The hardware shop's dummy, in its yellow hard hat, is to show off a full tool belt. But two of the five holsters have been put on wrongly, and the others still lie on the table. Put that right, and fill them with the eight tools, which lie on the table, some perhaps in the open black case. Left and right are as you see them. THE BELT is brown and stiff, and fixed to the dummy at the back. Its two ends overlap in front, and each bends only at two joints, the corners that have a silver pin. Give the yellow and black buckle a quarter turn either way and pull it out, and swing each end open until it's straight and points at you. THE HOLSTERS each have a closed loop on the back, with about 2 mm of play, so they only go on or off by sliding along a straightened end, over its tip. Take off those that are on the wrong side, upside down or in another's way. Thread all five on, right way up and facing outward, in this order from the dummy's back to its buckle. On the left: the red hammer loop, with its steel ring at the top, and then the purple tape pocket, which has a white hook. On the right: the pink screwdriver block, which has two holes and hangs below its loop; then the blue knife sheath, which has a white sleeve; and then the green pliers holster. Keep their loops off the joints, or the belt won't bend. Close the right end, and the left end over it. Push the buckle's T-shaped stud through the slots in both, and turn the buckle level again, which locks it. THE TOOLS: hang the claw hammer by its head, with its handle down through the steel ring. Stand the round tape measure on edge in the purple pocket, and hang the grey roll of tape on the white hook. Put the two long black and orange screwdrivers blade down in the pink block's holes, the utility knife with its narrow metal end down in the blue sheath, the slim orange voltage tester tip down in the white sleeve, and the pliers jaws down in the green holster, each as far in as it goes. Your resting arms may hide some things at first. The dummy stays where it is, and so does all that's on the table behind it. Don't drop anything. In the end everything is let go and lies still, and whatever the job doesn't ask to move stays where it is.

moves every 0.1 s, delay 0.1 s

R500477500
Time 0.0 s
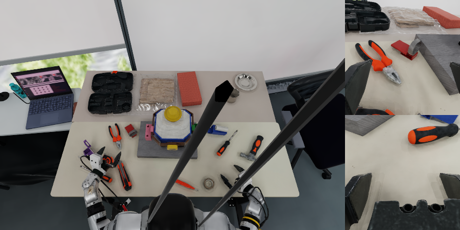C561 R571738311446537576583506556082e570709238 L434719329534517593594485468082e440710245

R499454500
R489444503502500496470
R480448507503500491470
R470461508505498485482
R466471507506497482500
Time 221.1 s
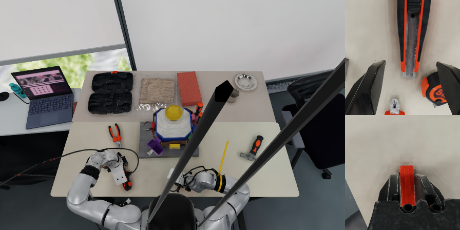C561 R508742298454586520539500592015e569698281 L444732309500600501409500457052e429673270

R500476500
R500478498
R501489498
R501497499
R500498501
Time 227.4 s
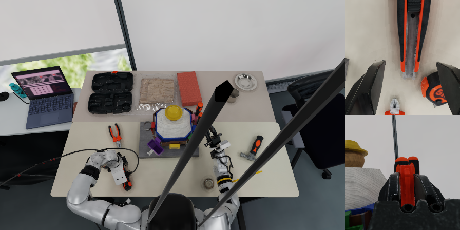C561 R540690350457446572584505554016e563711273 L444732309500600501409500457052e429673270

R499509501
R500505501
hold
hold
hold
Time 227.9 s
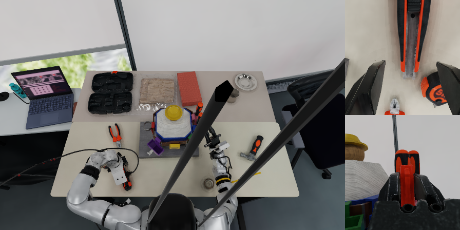C561 R540692350456447573584505554016e561712273 L444732309500600501409500457052e428673270

L505507489500500500506
L510514477500500500506
L509511481
L508515491
L505520495501500500500
L502519495
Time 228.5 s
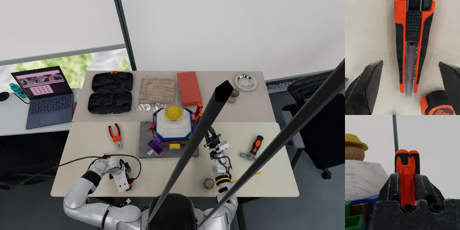C561 R540692350456447573584504554016e561712274 L447737302501600500410500457057e427673267

L501515498
L501513500
L500510500
L499505500
L499502499
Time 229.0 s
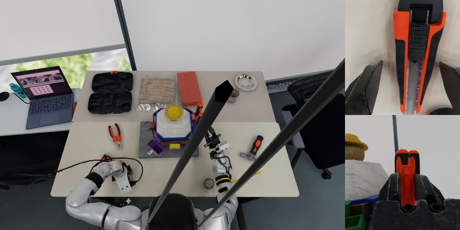C561 R540692350456447573584505554016e561712274 L448743301501600500410500457057e427676267

L499502499
L499502499500499500460
L498502500500499500460
L501502499500500499460
L502502499499500499466
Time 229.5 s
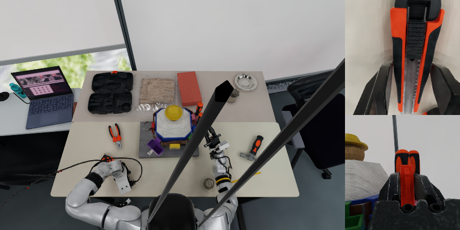C561 R540692350456447573584505554016e561712274 L447743301499600500410500456035e427675267

L502502499499500499466
L502502499499500499466
L502490499
L502478499
L503480498
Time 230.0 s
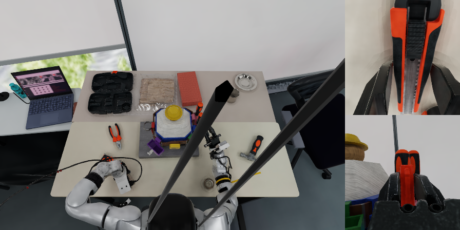C561 R540692350456447573584505554016e561712274 L446741301499600500410499456035e427675267

L504489499
L503496499
L501497501
L501497501
L501497501
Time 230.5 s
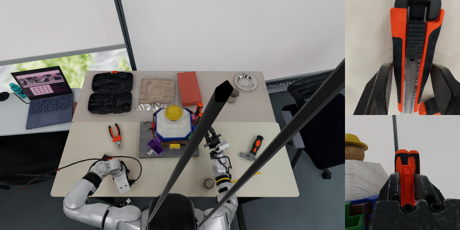C561 R540692350456447573584505554016e561712274 L447738301500600500410500456035e427673266

L501498501
hold
hold
hold
L509489505501495496490
L518477510502490492490
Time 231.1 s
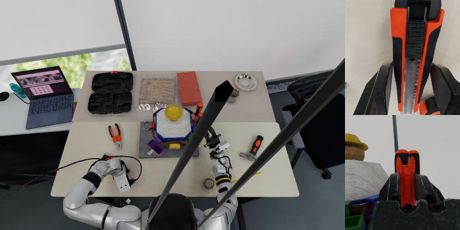C561 R540692350456447573584505554016e561712274 L447737301501600500410501456035e427672266

L518479510502490491490
L519478510502488490490
L521475511502487489490
L518478510502489491490
L519477511501488490490
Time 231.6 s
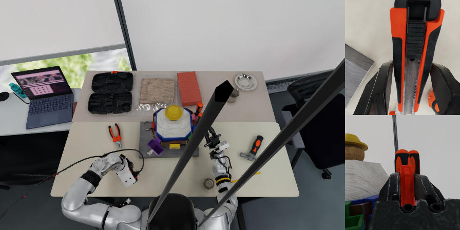C561 R540692350456447573584505554016e561712274 L455727306513599505420514442035e427670266

L521474513502486489490
L518477511502488491490
L519477510502488491490
L521474512502487489490
L518478511502489491490
